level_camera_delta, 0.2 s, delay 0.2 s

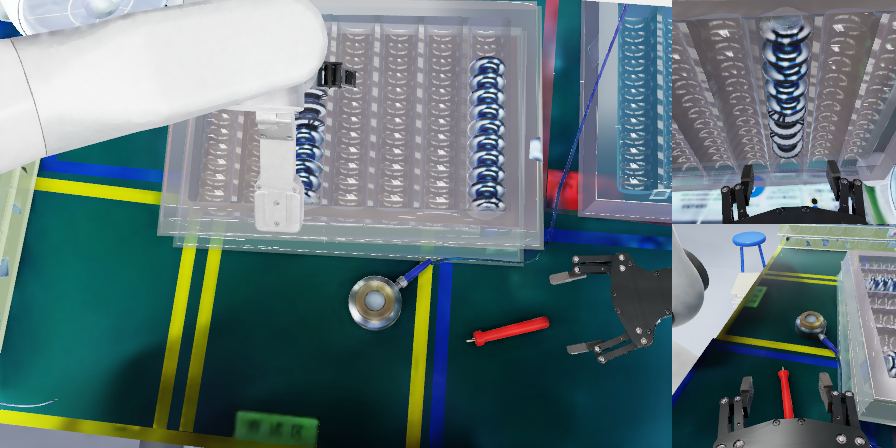R 184 784 98, -93 34 -16, -17 1 99, 62. L -83 765 340, 1 95 32, -100 0 4, 70. Camera 890, -6 97 23, 100 6 0

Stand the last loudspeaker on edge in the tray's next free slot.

R502497501500500500501 L500500500500500500501
